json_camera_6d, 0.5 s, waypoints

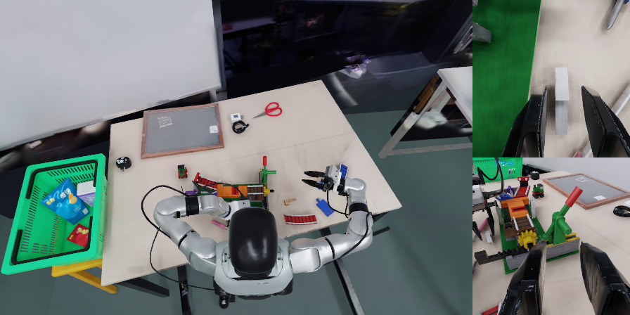R 258 72 1019, -92 -20 35, 36 -81 47, 29. L 13 237 1095, 47 40 79, 16 84 -52, 27. Camera 1095, -2 -51 -86
{"right": {"position": [0.258, 0.072, 1.019], "rotation": [-0.189, -0.550, -0.813, 0.355, -0.810, 0.466], "gripper": 0.029}, "left": {"position": [0.013, 0.237, 1.095], "rotation": [0.866, -0.371, -0.336, 0.159, 0.840, -0.518], "gripper": 0.027}}

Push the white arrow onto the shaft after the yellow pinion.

{"right": {"position": [0.258, 0.072, 1.019], "rotation": [-0.187, -0.551, -0.814, 0.356, -0.810, 0.466], "gripper": 0.029}, "left": {"position": [0.018, 0.242, 1.107], "rotation": [0.864, -0.374, -0.336, 0.166, 0.844, -0.511], "gripper": 0.026}}
